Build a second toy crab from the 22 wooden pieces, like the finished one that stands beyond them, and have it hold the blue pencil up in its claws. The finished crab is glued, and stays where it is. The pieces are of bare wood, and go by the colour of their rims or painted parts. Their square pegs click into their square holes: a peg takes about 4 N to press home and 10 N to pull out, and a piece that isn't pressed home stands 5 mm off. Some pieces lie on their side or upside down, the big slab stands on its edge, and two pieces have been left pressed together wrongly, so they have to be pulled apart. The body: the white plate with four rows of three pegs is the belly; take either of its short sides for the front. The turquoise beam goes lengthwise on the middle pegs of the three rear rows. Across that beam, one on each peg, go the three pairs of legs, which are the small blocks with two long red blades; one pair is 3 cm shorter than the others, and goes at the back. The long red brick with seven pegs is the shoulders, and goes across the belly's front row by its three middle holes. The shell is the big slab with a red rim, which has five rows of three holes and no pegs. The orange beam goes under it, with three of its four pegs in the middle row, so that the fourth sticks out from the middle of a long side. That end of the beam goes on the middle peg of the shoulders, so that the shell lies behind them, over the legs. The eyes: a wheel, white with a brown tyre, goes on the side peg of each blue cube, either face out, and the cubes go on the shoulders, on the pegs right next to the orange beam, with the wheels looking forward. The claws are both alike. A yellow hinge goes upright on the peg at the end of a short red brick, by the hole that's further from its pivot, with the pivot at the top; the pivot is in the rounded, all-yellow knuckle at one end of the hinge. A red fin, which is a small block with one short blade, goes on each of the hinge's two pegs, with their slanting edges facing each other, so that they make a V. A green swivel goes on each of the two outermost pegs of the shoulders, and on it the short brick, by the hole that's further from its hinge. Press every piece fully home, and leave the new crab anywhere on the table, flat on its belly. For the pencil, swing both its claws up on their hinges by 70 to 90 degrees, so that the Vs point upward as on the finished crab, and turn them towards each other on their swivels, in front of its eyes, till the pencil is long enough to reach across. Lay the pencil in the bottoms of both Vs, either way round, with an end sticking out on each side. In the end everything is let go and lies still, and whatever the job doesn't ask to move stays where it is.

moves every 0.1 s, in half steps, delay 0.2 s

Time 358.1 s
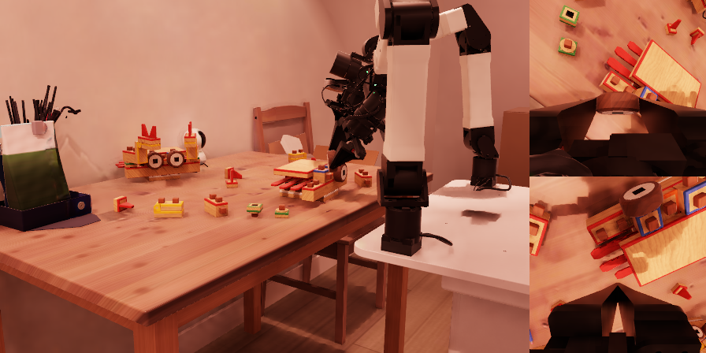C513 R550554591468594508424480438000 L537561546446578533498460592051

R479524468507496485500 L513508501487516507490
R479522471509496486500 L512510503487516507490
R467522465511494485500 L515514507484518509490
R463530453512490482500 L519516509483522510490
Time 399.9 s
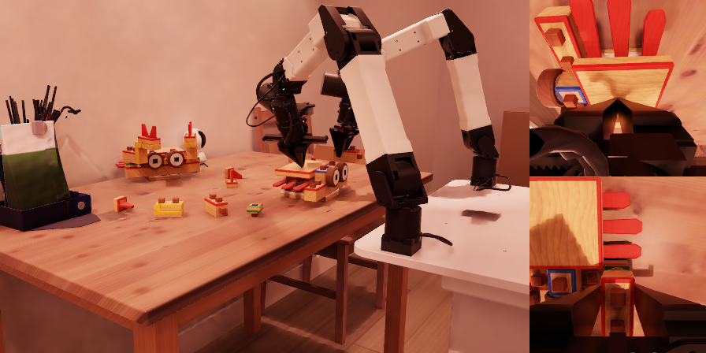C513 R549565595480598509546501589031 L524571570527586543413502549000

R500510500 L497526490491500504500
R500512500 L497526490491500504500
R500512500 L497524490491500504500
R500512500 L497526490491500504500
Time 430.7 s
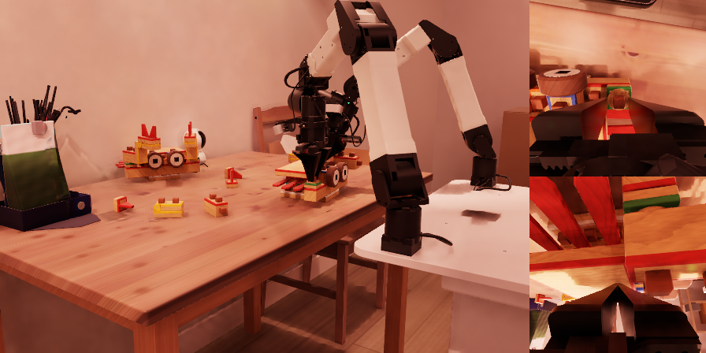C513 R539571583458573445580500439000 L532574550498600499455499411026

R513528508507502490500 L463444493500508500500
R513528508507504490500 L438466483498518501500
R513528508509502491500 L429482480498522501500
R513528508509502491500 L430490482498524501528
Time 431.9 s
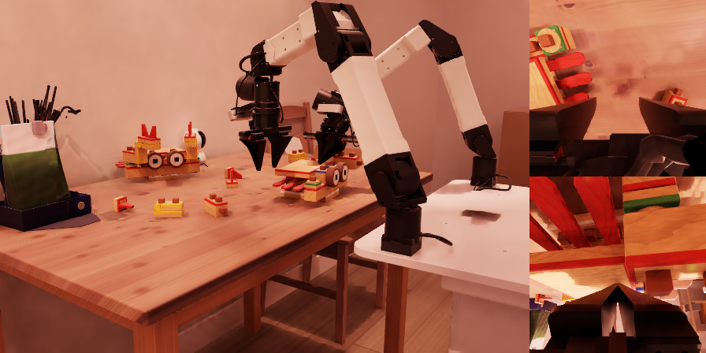C513 R539571583459573445580500439000 L499567543497600499433498426053

R513528508507504490500 L446508494502520499500
R513528508509502489500 L429514487502522499500
R513528508509502489500 L456508490499514498500
R513528508509502491500 L461510494499516498500
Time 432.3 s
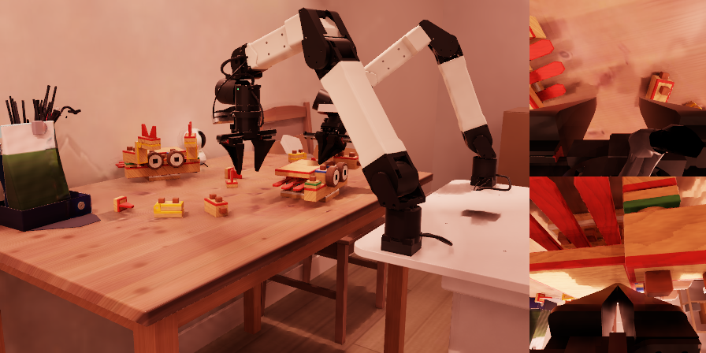C513 R539571583458573445580500439000 L490568541497600500427498432053

R513528508509502491500 L458512496502518499500
R513528508509502491500 L454516491502516499500
R513528508507502490500 L459512490502512499500
R513528508507502490500 L476506498502510499500
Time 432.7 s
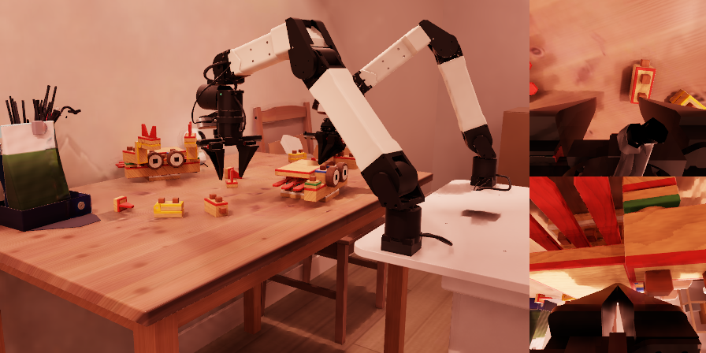C513 R539571583458573445580500439000 L479571538497600499420497440053

R513528508507502490500 L486508501502508499500
R513528508507502490500 L487512502503506498500
R513528508507502490500 L487514502503506498500
R513528508509502491500 L487512502
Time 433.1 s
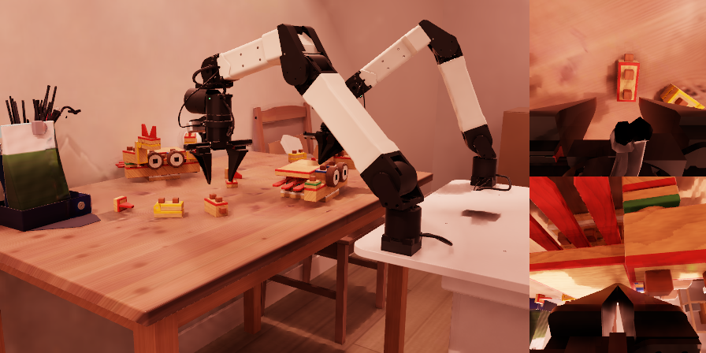C513 R539571583459573445580500439000 L476573537497600499418497443053

R513528508509502491500 L488508504503504500500
R513528508507502490500 L488508504
R513528508507504490500 L488510504503504500500
R513528508507504490500 L490508503
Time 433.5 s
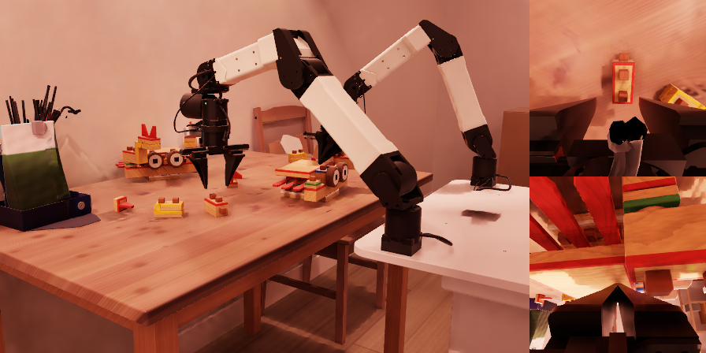C513 R539571583459573445580500439000 L474576537498600499417497445053

R513528508509502491500 L492504503
R513528508509502491500 L495500504
R513528508507502490500 L498500504
R513528508507502490500 L498500504
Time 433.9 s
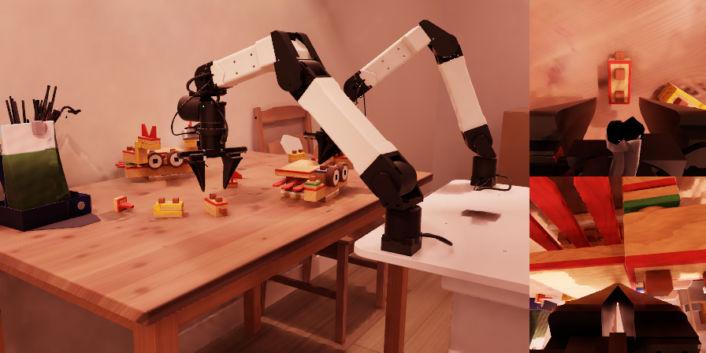C513 R539571583458573445580500439000 L472577536498600499416497446053

R513528508507502490500 L498500504
R513528508507502490500
R513528508507502490500
R513528508509502491500
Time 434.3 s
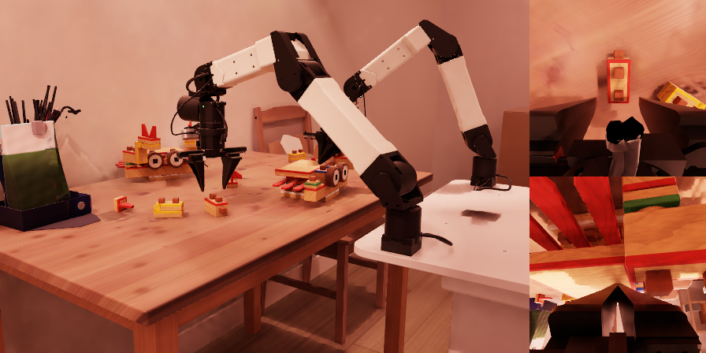C513 R539571583458573445580500439000 L472577537497600499416497446053

R513528508509502491500
R513528508507502490500
R513528508507502490500
R513528508507502490500
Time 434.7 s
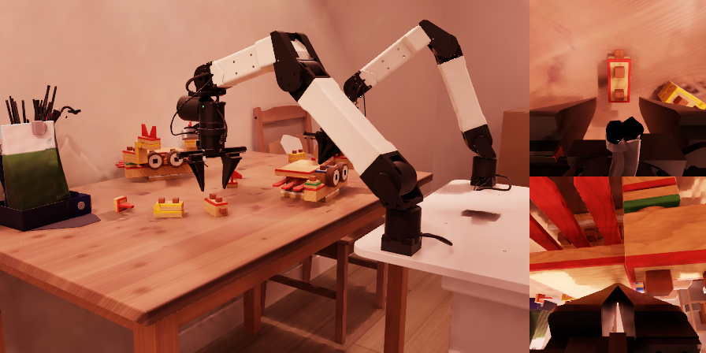C513 R539571583458573445580500439000 L472577537498600500416498446053

R513528508507502490500
R513528508507502490500 L498524501500502500500
R513528508509504491500 L497546500
R513528508509502491500 L497552500
R513528508509502491500 L497542502
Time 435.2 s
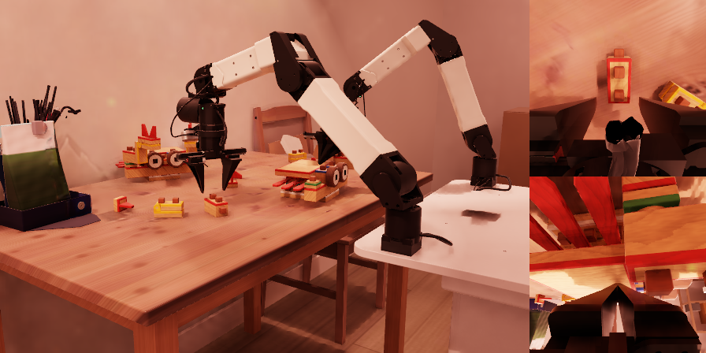C513 R539571583458573445580500439000 L472581537498600500415498447053

R513528508507502490500 L498526504
R513528508507502490500 L500516503
R513528508507502490500 L500508500
R513528508507502490500 L502504499
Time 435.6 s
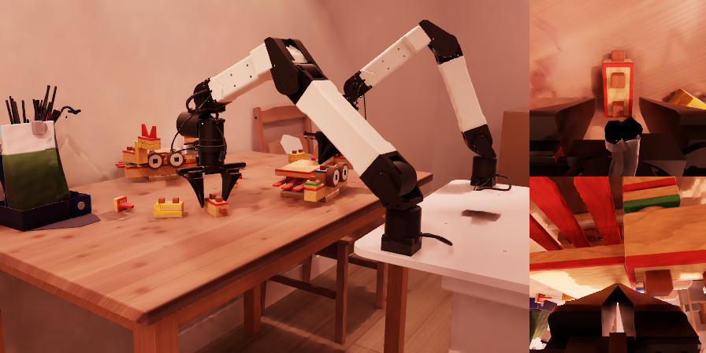C513 R539571583458573445580500439000 L471587537498600500415498447053

R513528508507502490500 L502502499499500498465
R513528508507502490500 L503502500499500498465
R513528508507502490500 L502500499500500500479
R513528508509502491500 L502500499500500500489
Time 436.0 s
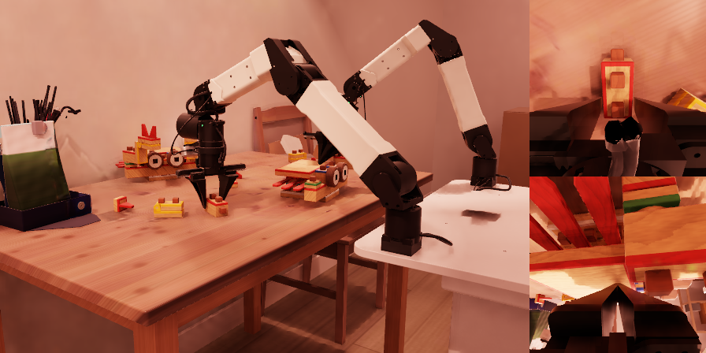C513 R539571583459573445580500439000 L471588537497600500415498447036

R513528508509502491500 L502500499499500498489
R513528508509504491500 L502500499499500498489
R513528508507504490500 L507470500
R513528508507502490500 L511440502
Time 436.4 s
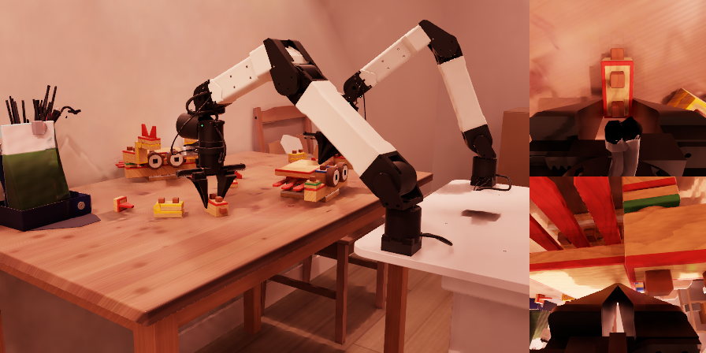C513 R539571583458573445580500439000 L471588537497600500415498447031

R513528508509502489500 L536440506503492500490
R513528508507502490500 L560454511503482500490
R513528508507502490500 L570470518502478499490
R513528508509502491500 L568474520501478502490
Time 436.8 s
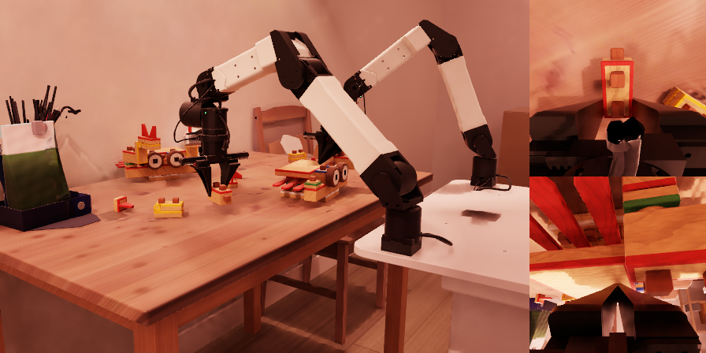C513 R539571583458573445580500439000 L475580537498600500417498445031

R513528508509502491500 L566474516501476502490
R513528508507502490500 L566474516502476503490
R513528508507502490500 L540482511502484503490
R513528508507502490500 L540482511502484503490
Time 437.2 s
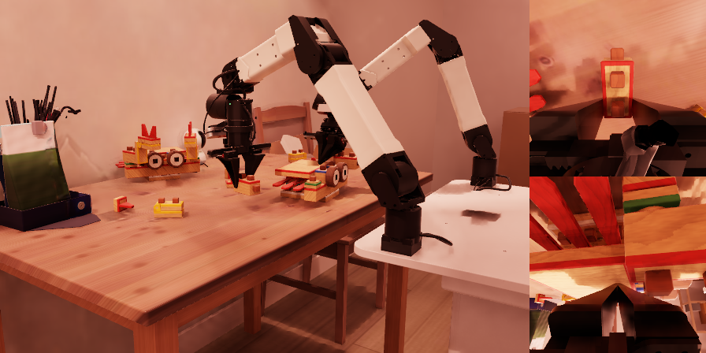C513 R539571583458573445580500439000 L492575540500600499425499434031

R513528508509502491500 L551480512501480502490
R513528508509502491500 L565474515500476503490
R513528508507502490500 L543480511500484503490
R513528508507504490500 L542482507501484502490
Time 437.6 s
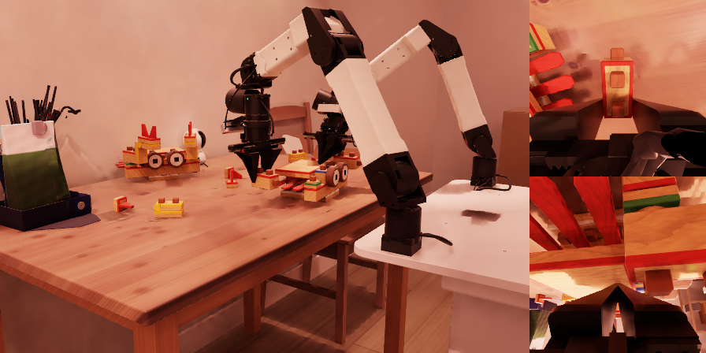C513 R539571583458573445580500439000 L503572543499600500432499427031

R513528508507502490500 L554480506501480502490
R513528508509502491500 L568474515502478503490
R513528508507502490500 L543482511500484503490
R513528508507502490500 L537484507500484503490
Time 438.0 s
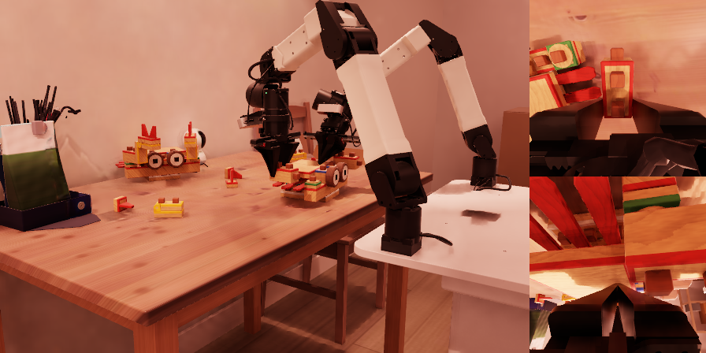C513 R539571583458573445580500439000 L514569545499600500439499421031

R513528508507502490500 L541482505500482503490
R513528508509502491500 L546480509500484503490
R513528508509502491500 L537482507500484503490
R513528508507502490500 L524488502500486503490
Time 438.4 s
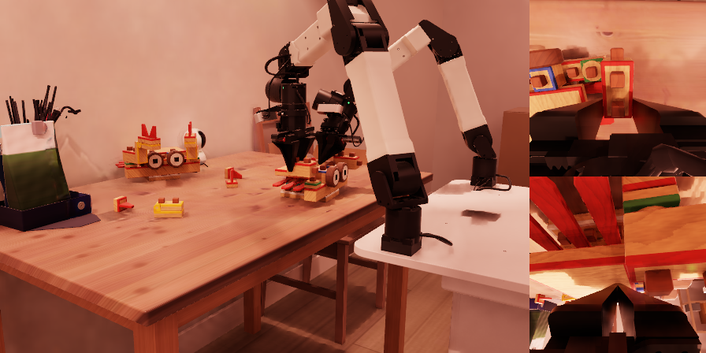C513 R539571583459573445580500439000 L521567547499600499445499416031

R513528508507504490500 L518492502500490503490
R513528508507502490500 L516498501501492504490
R513528508509502491500 L514498502501494504490
R513528508507502490500 L511498505502494503490
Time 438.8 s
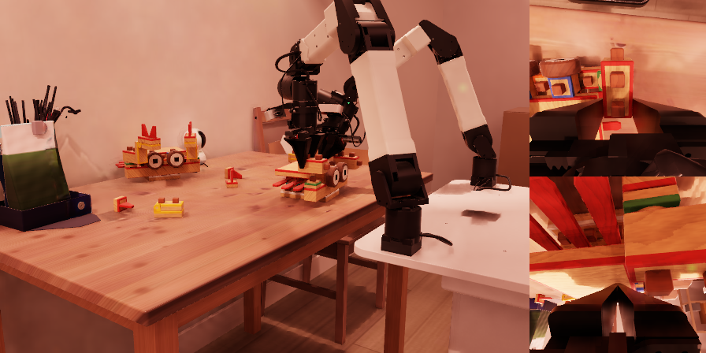C513 R539571583458573445580500439000 L527566548500600499451499413031

R513528508507502490500 L508498504502494503490
R513528508507502490500 L508498504501494504490
R513528508509502491500 L511496505501494504490
R513528508509502491500 L504496502501494504490
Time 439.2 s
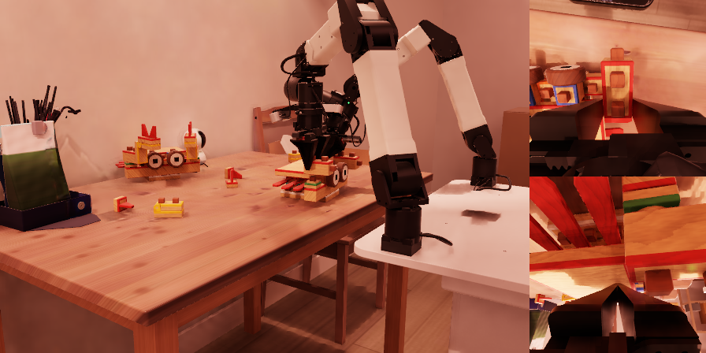C513 R539571583459573445580500439000 L531567548500600499453499412031

R513528508507502490500 L496496501
R513528508507502490500 L493494500
R513528508507502490500 L493494500
R513528508507504490500 L493494500
